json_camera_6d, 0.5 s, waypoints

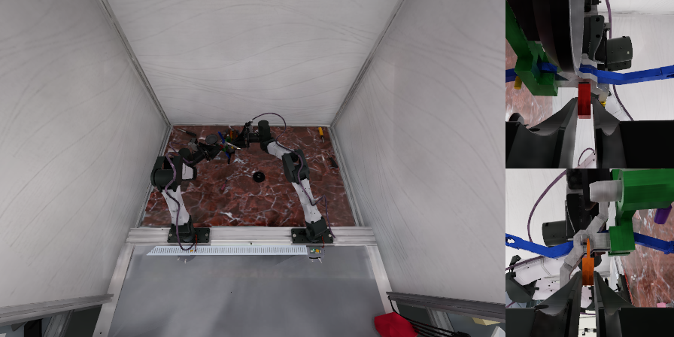R -111 -145 1029, -100 0 7, 6 52 85, 10. L -189 -115 1011, 70 -62 35, -4 -53 -85, 11. Camera 964, 1 -51 -86
{"right": {"position": [-0.111, -0.145, 1.029], "rotation": [0.037, -0.852, 0.523, 0.064, 0.524, 0.849], "gripper": 0.010}, "left": {"position": [-0.189, -0.115, 1.011], "rotation": [-0.708, -0.583, 0.398, -0.044, -0.526, -0.849], "gripper": 0.011}}

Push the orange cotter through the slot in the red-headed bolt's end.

{"right": {"position": [-0.116, -0.144, 1.025], "rotation": [0.036, -0.857, 0.514, 0.059, 0.515, 0.855], "gripper": 0.000}, "left": {"position": [-0.189, -0.115, 1.011], "rotation": [-0.708, -0.583, 0.398, -0.044, -0.526, -0.849], "gripper": 0.000}}
